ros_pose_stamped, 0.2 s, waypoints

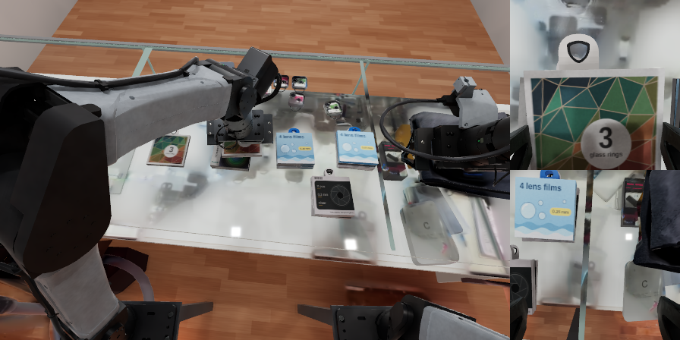R 288 -323 164, 36 1 -93, 0 -100 -1, 98. L 393 40 65, 33 -1 -94, 3 -100 2, 95. Camera 52 2 559, 46 1 -89, 2 -100 0
right_pose: {position: {x: 0.2878, y: -0.3229, z: 0.1635}, orientation: {x: -0.983, y: -0.001, z: -0.183, w: 0.006}}
right_gripper: {position: 0.0976}
left_pose: {position: {x: 0.3930, y: 0.0399, z: 0.0654}, orientation: {x: 0.986, y: 0.016, z: 0.166, w: 0.005}}
left_gripper: {position: 0.0948}

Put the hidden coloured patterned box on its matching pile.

right_pose: {position: {x: 0.2878, y: -0.3227, z: 0.1636}, orientation: {x: -0.983, y: -0.001, z: -0.183, w: 0.006}}
right_gripper: {position: 0.0982}
left_pose: {position: {x: 0.3885, y: 0.1201, z: 0.0764}, orientation: {x: 0.986, y: -0.023, z: 0.165, w: 0.006}}
left_gripper: {position: 0.0909}
